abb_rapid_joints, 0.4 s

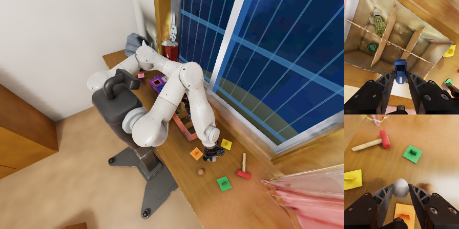R joints 31 -99 -128 -126 -106 12 8, 242 -449 88, 3 -41 -91, -100 -5 0, 35. L joints -16 -97 22 -70 152 10 69, 354 -159 180, -10 -14 -99, 20 -97 11, 26. Camera -110 -435 913, 41 40 -82, 70 -71 0
T_ROB_R: MoveAbsJ [30.9,-99.5,-128.3,-125.7,-105.6,12.0,7.8], vmax, fine, tool0;
T_ROB_R: g_MoveTo 35.1;
T_ROB_L: MoveAbsJ [-16.2,-97.1,21.8,-70.4,152.3,9.7,69.4], vmax, fine, tool0;
T_ROB_L: g_MoveTo 25.5;

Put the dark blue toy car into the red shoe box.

T_ROB_R: g_MoveTo 0.0;
T_ROB_L: MoveAbsJ [-14.0,-108.4,29.4,-51.8,164.1,17.3,69.5], vmax, fine, tool0;
T_ROB_L: g_MoveTo 0.0;
